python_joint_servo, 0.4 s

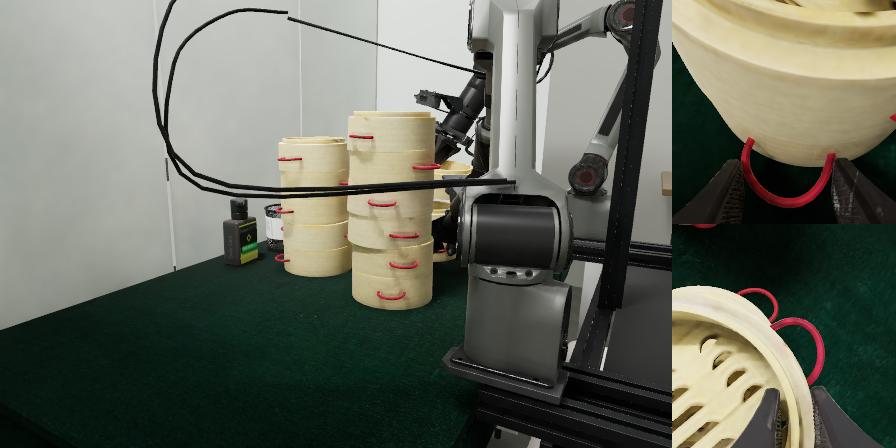R joints 2 75 -47 25 42 -63, 301 -235 184, 44 30 -85, 72 -68 13, 14. L joints -71 122 -56 -59 -26 36, 225 -109 32, 56 -46 -69, -64 -77 -2, 41. Camera -106 773 289, 53 -82 -22, -84 -54 0
right.servo_j([0.026, 1.306, -0.815, 0.435, 0.733, -1.094])
right.gripper.move(0.014)
left.servo_j([-1.239, 2.123, -0.983, -1.031, -0.446, 0.624])
left.gripper.move(0.041)

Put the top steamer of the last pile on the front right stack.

right.servo_j([-0.033, 1.348, -0.830, 0.568, 0.847, -1.438])
right.gripper.move(0.000)
left.servo_j([-1.235, 2.123, -0.982, -1.027, -0.448, 0.617])
left.gripper.move(0.000)
